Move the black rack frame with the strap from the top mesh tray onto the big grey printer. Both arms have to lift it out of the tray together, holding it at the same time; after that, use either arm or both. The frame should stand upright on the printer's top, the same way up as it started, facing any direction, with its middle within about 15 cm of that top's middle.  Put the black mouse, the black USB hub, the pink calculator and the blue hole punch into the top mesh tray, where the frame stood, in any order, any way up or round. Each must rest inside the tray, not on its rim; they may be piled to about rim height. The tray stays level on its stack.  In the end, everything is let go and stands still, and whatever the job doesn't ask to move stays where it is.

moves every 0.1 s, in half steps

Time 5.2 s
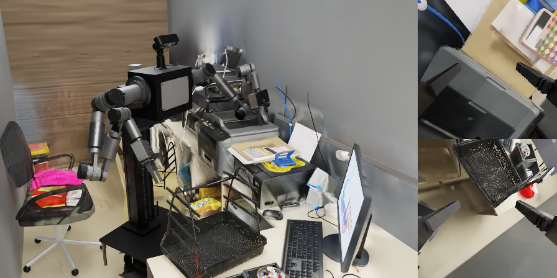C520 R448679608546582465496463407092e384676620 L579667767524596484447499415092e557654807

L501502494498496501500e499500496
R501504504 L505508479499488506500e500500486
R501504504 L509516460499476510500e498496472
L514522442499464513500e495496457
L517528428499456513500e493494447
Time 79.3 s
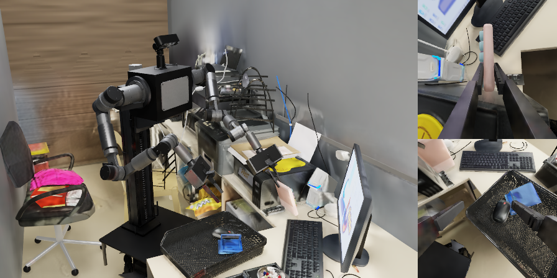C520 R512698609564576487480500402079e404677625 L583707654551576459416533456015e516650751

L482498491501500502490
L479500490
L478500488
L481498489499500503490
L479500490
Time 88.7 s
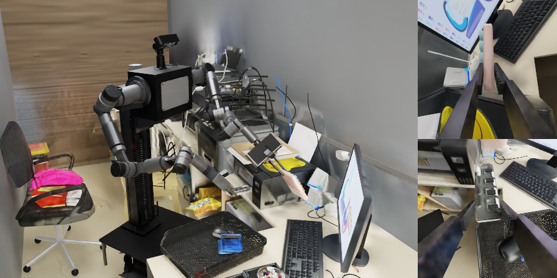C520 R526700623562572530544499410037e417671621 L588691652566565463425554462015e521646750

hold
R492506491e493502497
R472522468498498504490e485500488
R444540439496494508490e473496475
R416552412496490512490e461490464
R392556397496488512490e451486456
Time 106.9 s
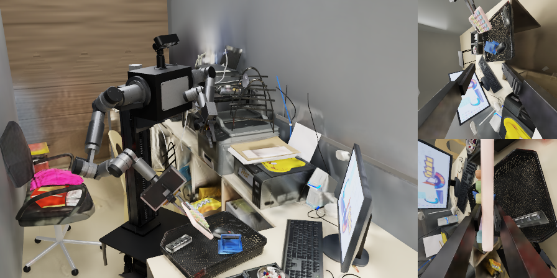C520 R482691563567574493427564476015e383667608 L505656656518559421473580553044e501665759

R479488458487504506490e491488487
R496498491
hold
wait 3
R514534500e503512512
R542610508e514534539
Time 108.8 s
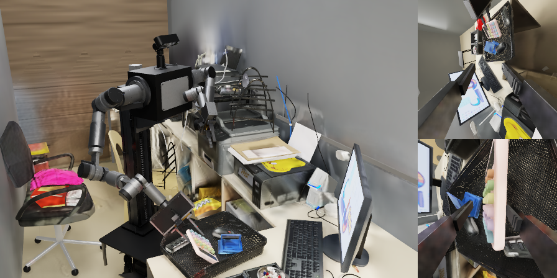C520 R489718564566575490426562474055e385674616 L505656656518559421473580553044e501665759

R500500500500500500536
R500500500500500500523
R500500500500500500510
hold
hold
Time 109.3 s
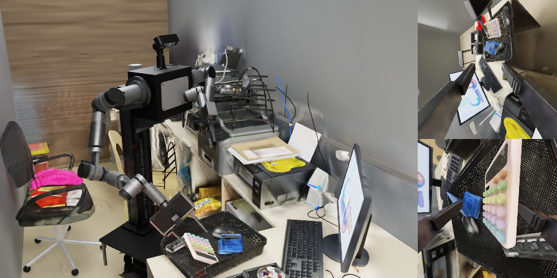C520 R489718564566575490426562474084e385674616 L505656656518559421473580553044e501665759

hold
R498510501
R496522501
R494526502
R496526501
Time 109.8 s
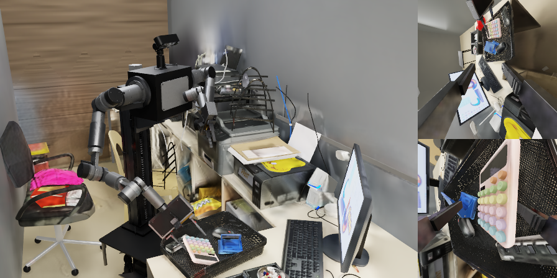C520 R488722563566575489426562474084e384674617 L505656656518559421473580553044e501665759

R497526502
R497526502
R489520502
R483516504
R479510505
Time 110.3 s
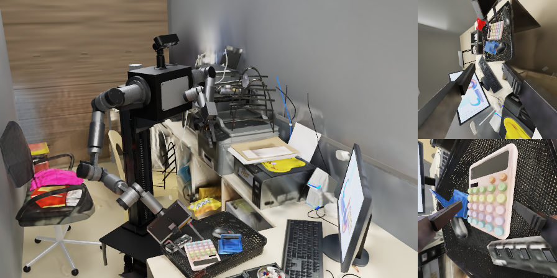C520 R486728564566575490426562474084e382675619 L505656656518559421473580553044e501665759

R475502505
R473498503
R475494502
R472466505
R470440506
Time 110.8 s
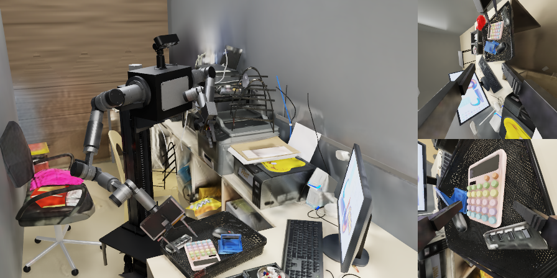C520 R479723565566574490426562474084e376675620 L505656656518559421473580553044e501665759

R469426504
R466422503
R466420503
R467420505
R468420502
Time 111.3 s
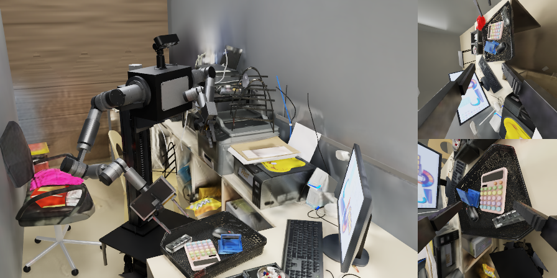C520 R471702567566574490426562474084e368670615 L505656656518559421473580553044e501665759

R468420502
R481454503
R493488500
R500500500
hold
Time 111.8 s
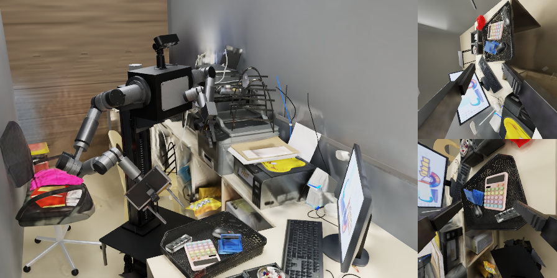C520 R467693567566574490426562474084e365667612 L505656656518559421473580553044e501665759

hold
hold
hold
hold
hold
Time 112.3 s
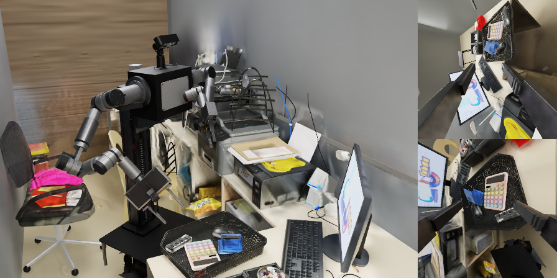C520 R467693567566574490426562474084e365667612 L505656656518559421473580553044e501665759

hold
hold
hold
hold
hold
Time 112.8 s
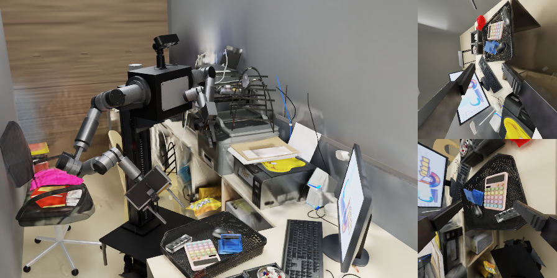C520 R467693567566574490426562474084e365667612 L505656656518559421473580553044e501665759

done
